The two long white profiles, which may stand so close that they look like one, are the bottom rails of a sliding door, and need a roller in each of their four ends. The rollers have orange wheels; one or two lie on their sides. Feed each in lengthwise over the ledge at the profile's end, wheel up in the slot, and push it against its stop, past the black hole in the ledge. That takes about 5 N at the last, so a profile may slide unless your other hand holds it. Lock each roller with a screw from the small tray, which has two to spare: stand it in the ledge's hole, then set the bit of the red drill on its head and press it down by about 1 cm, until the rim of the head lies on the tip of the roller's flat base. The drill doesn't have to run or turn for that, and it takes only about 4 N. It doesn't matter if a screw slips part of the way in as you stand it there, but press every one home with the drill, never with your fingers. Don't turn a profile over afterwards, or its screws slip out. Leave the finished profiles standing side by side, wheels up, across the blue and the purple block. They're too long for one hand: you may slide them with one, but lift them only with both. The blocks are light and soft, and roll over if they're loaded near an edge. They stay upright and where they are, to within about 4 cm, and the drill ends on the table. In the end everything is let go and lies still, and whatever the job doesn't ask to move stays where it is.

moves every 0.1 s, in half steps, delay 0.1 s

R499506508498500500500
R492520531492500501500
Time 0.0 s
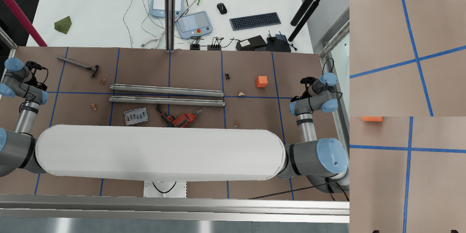C569 R702848408500600498600500505088 L293846430489599507596513474088

R478540566484498501500
R459560603474498500500
R431578637464496500500
R398588659458496499500
R363592669452496499500
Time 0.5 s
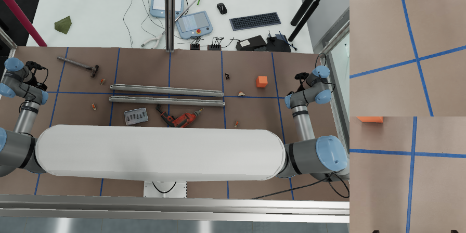C569 R697856421500599486600501506088 L293846430489599507596513474088

R332588665450494497500
R360564623462496498500
R347556608464496498500
R345544590466496498500
R349538576468496498500
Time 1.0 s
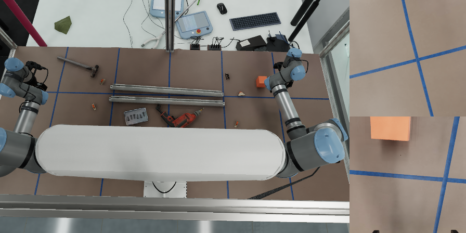C569 R678867440501594466600502508088 L293846430489599507596513474088

R371528558474498498500
R408518538482498497500
R443510522490498499500
R469504510
R484502505
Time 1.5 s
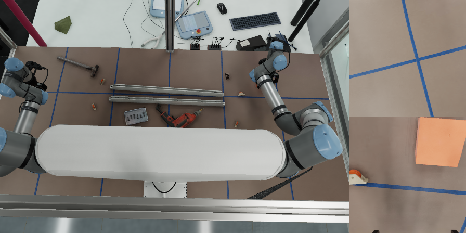C569 R661871448503589455600502509088 L293846430489599507596513474088

R492500503
R496500502
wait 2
R482510503496500500500
R440536508488500499500
R386568509478498497500
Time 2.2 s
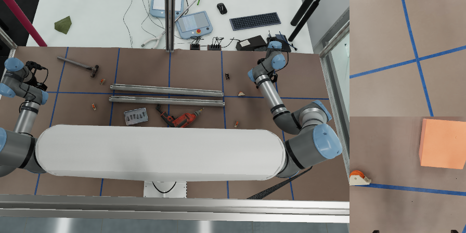C569 R659872449503589454600502509088 L293846430489599507596513474088

R336596505470498494500
R313606494465496492500
R331592487470496494500
R377564486478498495500
R421538489486498497500
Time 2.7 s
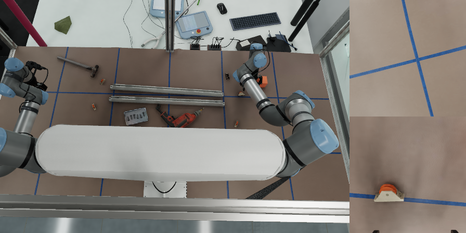C569 R638884449506581442599500511088 L293846430489599507596513474088

R457520493494500498500
R478510497
R488504499
R494502500
R496500500
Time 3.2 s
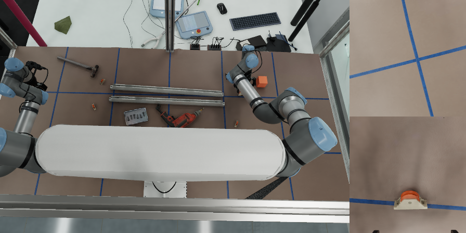C569 R631888448507579439599500511088 L293846430489599507596513474088

hold
hold
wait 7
R500510500500498500478
R498516502500498500478
R498522502500496500478
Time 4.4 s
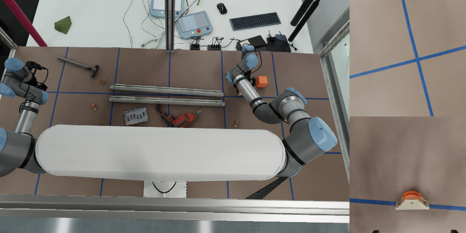C569 R631888448507579439599500511088 L293846430489599507596513474088

R496524502
R494522504500496500487
R496522504
R496520504
R496516504
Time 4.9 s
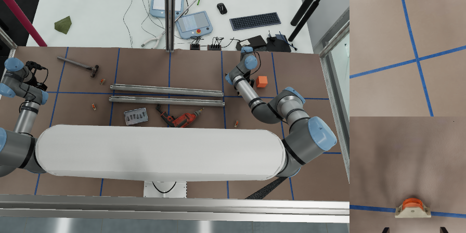C569 R630891448508579439599500512066 L293846430489599507596513474088

R498514504
R498512502
R498512502500498500500
R498512502
R496510502
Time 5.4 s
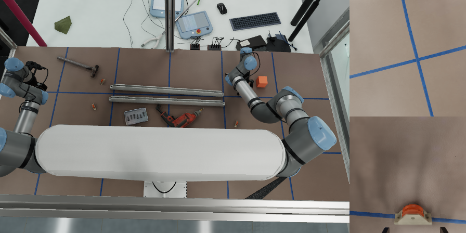C569 R630894448508579439599500513066 L293846430489599507596513474088

R496510504
R498508504
R498508504
R498508502
R498508502
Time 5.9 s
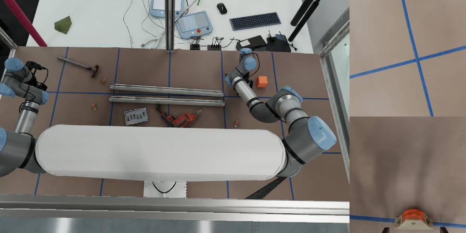C569 R630895448508579439599500513066 L293846430489599507596513474088

R498508502
R498506502
R498506502
R496506502
R496508502
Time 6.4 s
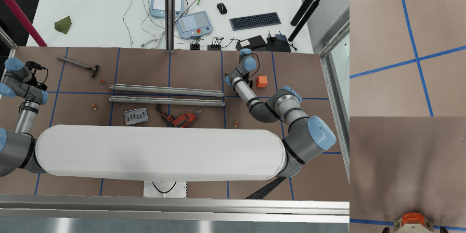C569 R630896448508579439599500513066 L293846430489599507596513474088

R496508502
R498506502
R498504504
R498502504
R498500504
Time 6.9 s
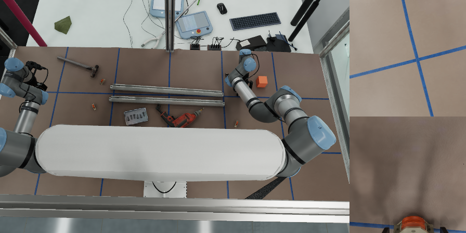C569 R630898448508579439599500513066 L293846430489599507596513474088

R496500502
hold
hold
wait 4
R500498502500498500460
R500498502500498500460
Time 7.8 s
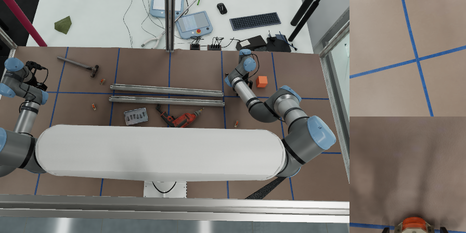C569 R630898448508579439599500513066 L293846430489599507596513474088

R500498502500498500460
hold
R502500500500500500460
R502500500500500500460
R502490500516504499460
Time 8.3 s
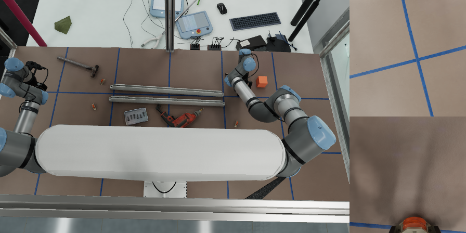C569 R630897448509579439599500514050 L293846430489599507596513474088

R500480502530506498460
R502478502544508499490
R504478502554510499490
R506484502558512498490
R504488502560512498490
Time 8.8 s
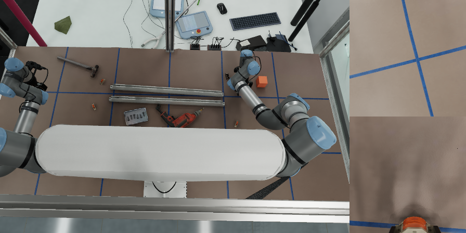C569 R629896449508587452599497512050 L293846430489599507596513474088

R504492502562514498490
R502496502562512498490
R500500500562512500490
R500500502562512500490
R500500502564512500490
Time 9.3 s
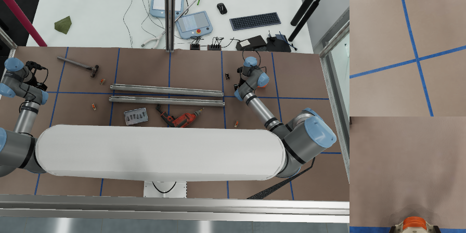C569 R630895450508598482600493505050 L293846430489599507596513474088

R500500502564512500490
R500498502564512500490
R502498502562512500490
R502498502562512500490
R502498504562512500490
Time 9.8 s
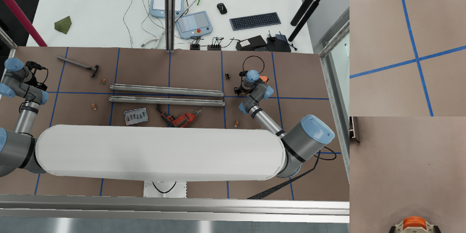C569 R630895451508598517600492496050 L293846430489599507596513474088

R502496504562512500490
R502496504562512500490
R502496502562512500490
R502496502564512500490
R502498502560512498490
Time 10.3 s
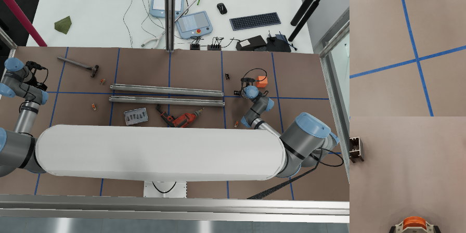C569 R630895451511589544599494489050 L293846430489599507596513474088

R502500502554510499490
R502500500548510499490
R504502500538508500490
R506506498530506500490
R506508498524504500490
